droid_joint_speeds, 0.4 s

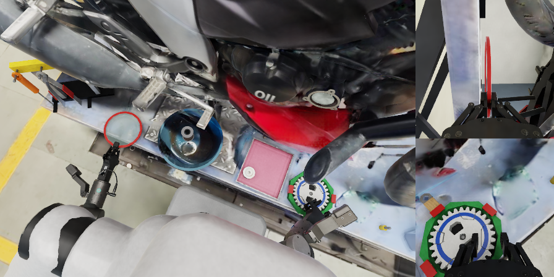R joints -42 12 -15 -124 31 14 -56, 276 -287 65, 63 -44 -64, -58 -82 -1, 34. L joints 40 25 0 -64 -120 7 -64, 221 446 14, 99 13 0, 0 0 100, 5. Camera 106 39 904, 28 12 -95, 38 -92 0

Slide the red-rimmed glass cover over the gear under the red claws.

[-0.04, 0.02, 0.01, -0.02, 0.03, -0.03, 0.05, 0.53, 0.10, 0.05, -0.02, -0.14, -0.01, 0.00, 0.06, 1.00]
